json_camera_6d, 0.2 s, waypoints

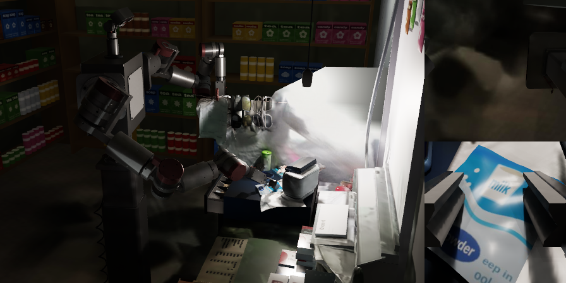R 234 171 1878, 58 33 75, 71 25 -66, 42. L 44 -106 2346, 2 95 32, -11 32 -94, 82. Camera 832, 0 -94 -34
{"right": {"position": [0.234, 0.171, 1.878], "rotation": [0.403, -0.910, 0.094, 0.711, 0.247, -0.658], "gripper": 0.042}, "left": {"position": [0.044, -0.106, 2.346], "rotation": [0.993, 0.018, -0.114, -0.114, 0.317, -0.941], "gripper": 0.082}}

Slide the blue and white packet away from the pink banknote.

{"right": {"position": [0.236, 0.150, 1.876], "rotation": [0.394, -0.914, 0.095, 0.716, 0.240, -0.656], "gripper": 0.025}, "left": {"position": [0.044, -0.107, 2.345], "rotation": [0.993, 0.017, -0.114, -0.114, 0.317, -0.942], "gripper": 0.082}}
